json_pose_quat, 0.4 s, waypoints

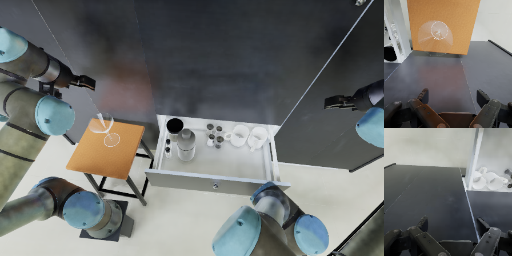R 371 -447 643, 49 -3 -87, -1 100 -4, 88. L 374 455 624, 47 3 -88, -3 100 2, 88. Camera -104 19 1160, 54 3 -84, 10 -99 3
{"right": {"position": [0.371, -0.447, 0.643], "rotation": [0.251, -0.010, 0.968, -0.019], "gripper": 0.088}, "left": {"position": [0.374, 0.455, 0.624], "rotation": [0.245, -0.011, 0.969, 0.012], "gripper": 0.088}}

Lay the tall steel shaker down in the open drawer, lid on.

{"left": {"position": [0.373, 0.465, 0.597], "rotation": [0.193, -0.094, 0.977, -0.008]}}
